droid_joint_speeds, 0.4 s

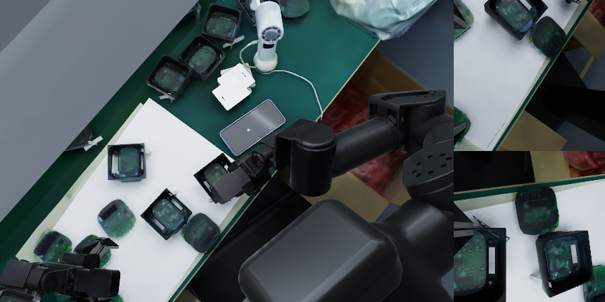R joints -22 -40 64 -142 14 75 55, 233 -20 69, -1 46 -89, 100 3 0, 2. L joints -24 91 -47 -121 6 -15 -71, 239 295 141, -27 -32 -91, -77 64 0, 94. Camera 167 46 1052, 15 -11 -98, -59 -81 0

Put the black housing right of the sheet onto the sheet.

[0.04, 0.01, 0.01, 0.10, 0.01, -0.08, -0.04, 0.71, 0.00, 0.00, 0.00, 0.00, 0.00, 0.00, 0.00, 0.12]
